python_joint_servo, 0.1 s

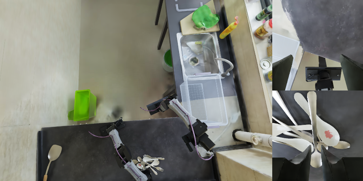R joints 15 128 113 -70 2 21, 407 -110 66, 10 -1 -99, -9 -100 0, 18. L joints 12 86 110 -86 5 9, 278 280 296, 47 0 -88, 3 -100 1, 87. Camera -5 -1 1348, -16 7 -99, 41 91 0
right.servo_j([0.266, 2.233, 1.973, -1.216, 0.035, 0.363])
right.gripper.move(0.018)
left.servo_j([0.204, 1.498, 1.921, -1.510, 0.094, 0.160])
left.gripper.move(0.087)

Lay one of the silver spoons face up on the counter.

right.servo_j([0.264, 2.221, 2.005, -1.225, 0.035, 0.361])
right.gripper.move(0.000)
